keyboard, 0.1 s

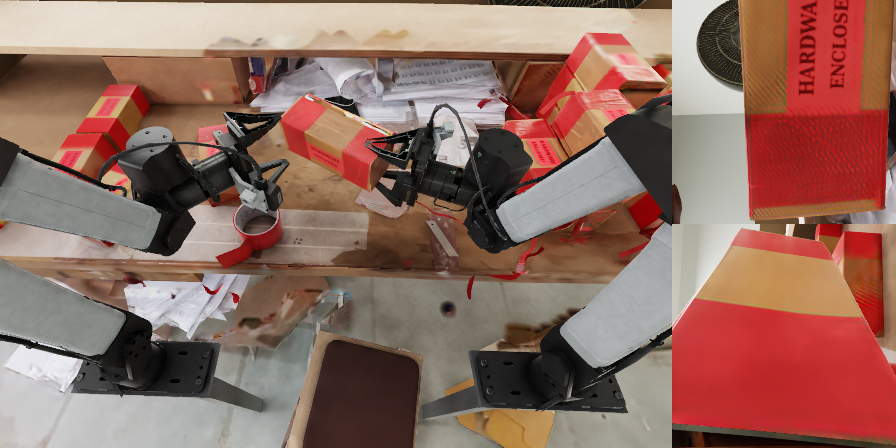R 57 386 386, -91 0 41, 5 99 10, 78. L -105 368 411, 80 0 61, -1 100 1, 97. Camera 553, -1 83 56, 100 1 0

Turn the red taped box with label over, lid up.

R> d1 f6 s3 i4 q1 l2 x41 L> a1 r9 s5 k2 j1
